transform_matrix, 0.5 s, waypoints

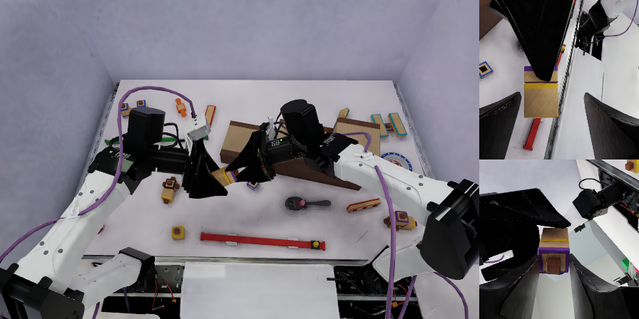R 201 60 252, -7 93 -35, -37 -35 -86, 31. L 180 89 250, 3 -95 -32, -86 -19 47, 71. Camera -110 32 836, 51 2 -86, 1 -100 -2
right matrix: 0.926 -0.370 -0.073 0.201 -0.066 -0.351 0.934 0.060 -0.371 -0.860 -0.349 0.252; gripper: 0.031
left matrix: 0.501 -0.865 0.034 0.180 -0.264 -0.190 -0.946 0.089 0.824 0.465 -0.324 0.250; gripper: 0.071

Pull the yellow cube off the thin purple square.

right matrix: 0.926 -0.371 -0.073 0.201 -0.068 -0.352 0.934 0.060 -0.372 -0.859 -0.351 0.252; gripper: 0.000
left matrix: 0.495 -0.866 0.075 0.188 -0.258 -0.229 -0.938 0.089 0.829 0.445 -0.337 0.248
